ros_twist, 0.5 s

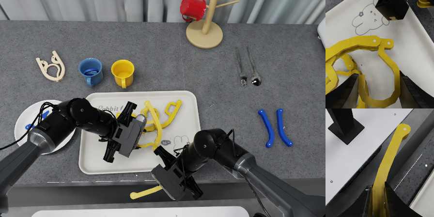R 135 -67 41, -25 44 -86, 76 64 11, 12. L 257 6 84, 5 -60 -80, -84 41 -36, 46. Camera 12 -16 745, 45 -7 -89, -5 -100 6

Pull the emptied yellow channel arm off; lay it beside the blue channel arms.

right_twist: {linear: {x: 0.024, y: -0.078, z: 0.038}, angular: {x: 0.07, y: 0.01, z: -0.70}}
right_gripper: {position: 0.000}
left_twist: {linear: {x: -0.021, y: 0.033, z: -0.009}, angular: {x: -0.15, y: 0.26, z: 0.58}}
left_gripper: {position: 0.001}
